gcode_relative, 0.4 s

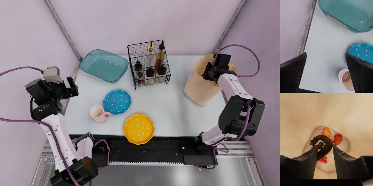R 414 -403 154, 70 -22 -68, -30 -95 0, 33. L 255 408 274, 89 14 -43, 16 -99 0, 85. Camera -124 8 849, 51 3 -86, 1 -100 -3

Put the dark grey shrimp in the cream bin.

T1 G91 G1 X0.3 Y-0.1 Z-2.1 A0.1 B0.1 C0.2 S63.7
T2 G91 G1 X0.0 Y0.0 Z0.0 A0.0 B0.0 C0.0 S85.6
